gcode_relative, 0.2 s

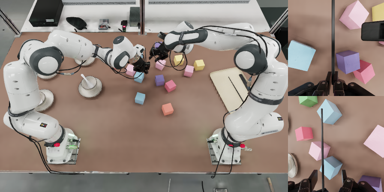R 537 -74 173, -2 55 -83, 3 -83 -55, 48. L 451 -25 138, 1 -45 -89, 3 -89 45, 5. Camera -242 -7 1119, 45 0 -89, 0 -100 0

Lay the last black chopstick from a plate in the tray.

T1 G91 G1 X0.2 Y6.7 Z-8.1 A0.0 B0.0 C0.0 S49.0
T2 G91 G1 X-0.2 Y-0.3 Z-0.3 A0.2 B0.2 C0.0 S0.0
